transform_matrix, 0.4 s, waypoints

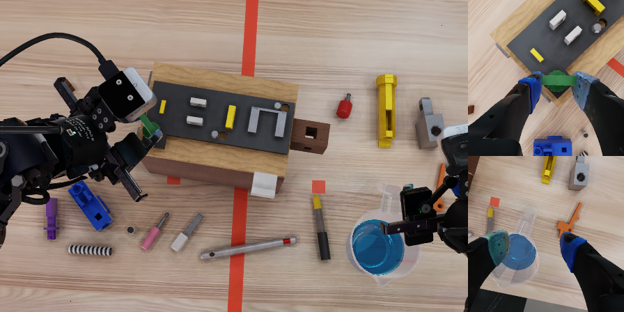R 261 -222 180, 48 7 -87, 22 -98 4, 47. L 321 117 169, 43 -50 -75, -77 -64 -2, 28. Camera 128 1 819, 24 1 -97, 6 -100 0
right matrix: 0.848 0.218 0.483 0.261 0.209 -0.975 0.072 -0.222 0.487 0.040 -0.873 0.180; gripper: 0.047
left matrix: 0.471 -0.771 0.428 0.321 -0.590 -0.636 -0.497 0.117 0.656 -0.018 -0.755 0.169; gripper: 0.028

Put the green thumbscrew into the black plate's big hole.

right matrix: 0.848 0.219 0.483 0.261 0.211 -0.975 0.072 -0.222 0.487 0.041 -0.873 0.181; gripper: 0.048
left matrix: 0.470 -0.773 0.425 0.319 -0.589 -0.634 -0.502 0.115 0.658 -0.015 -0.753 0.161; gripper: 0.000
